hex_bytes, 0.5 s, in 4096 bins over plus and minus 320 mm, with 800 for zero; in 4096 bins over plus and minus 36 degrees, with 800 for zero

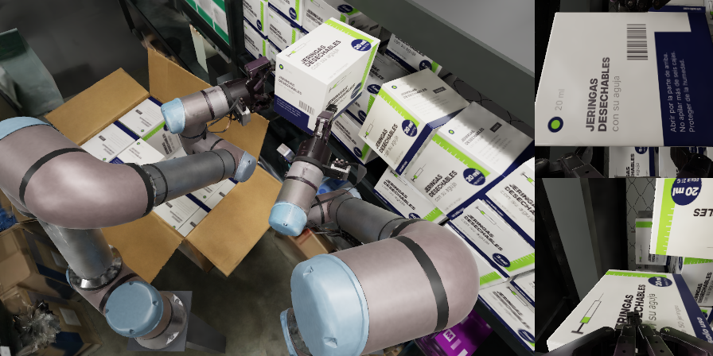R 155 565 538, 38 -15 91, 10 99 12, 1. L 41 567 654, 88 2 48, -1 100 -2, 88. Camera 990, 0 85 52, 100 0 0

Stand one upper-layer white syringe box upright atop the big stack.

81A8037FC83781D7E5FFF8107FB817845827816000
